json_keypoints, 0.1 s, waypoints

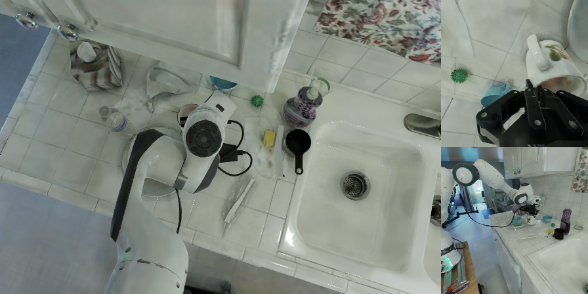R 771 -61 307, 42 12 -90, -30 96 -1, 9. Camera 489 -162 1191, 22 4 -97, 19 -98 0
{"arm": {"points": [719.9, -75.7, 415.2, 774.8, -74.7, 307.5, 766.3, -47.4, 307.2]}}

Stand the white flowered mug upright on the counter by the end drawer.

{"arm": {"points": [717.1, -75.5, 445.8, 770.0, -70.1, 337.8, 764.2, -50.9, 337.8]}}
